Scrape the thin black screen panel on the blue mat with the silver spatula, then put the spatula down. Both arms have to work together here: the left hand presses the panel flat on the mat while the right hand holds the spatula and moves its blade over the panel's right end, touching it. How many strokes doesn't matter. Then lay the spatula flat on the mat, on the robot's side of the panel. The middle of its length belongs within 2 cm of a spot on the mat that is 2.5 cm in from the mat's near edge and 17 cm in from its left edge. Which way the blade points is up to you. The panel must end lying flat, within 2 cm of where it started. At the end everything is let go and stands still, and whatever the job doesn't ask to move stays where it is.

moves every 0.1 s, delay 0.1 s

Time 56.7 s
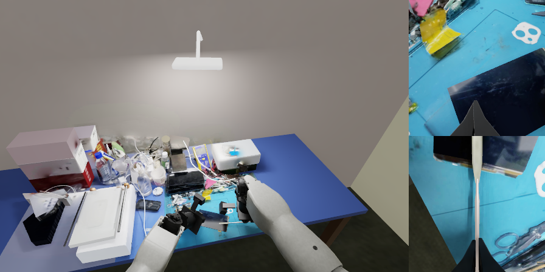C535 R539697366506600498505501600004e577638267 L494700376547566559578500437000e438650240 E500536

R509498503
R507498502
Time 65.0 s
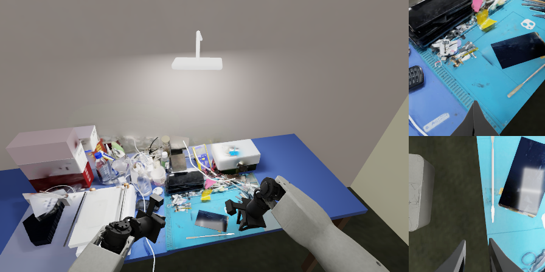C535 R528676349459591496492501600023e602638256 L460671354542565564584500446000e411646215 E500536

hold
hold
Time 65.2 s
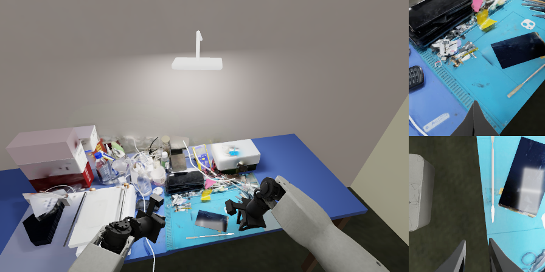C535 R528676349459591496492501600023e602638256 L460671354542565564584500446000e411646215 E500536

done
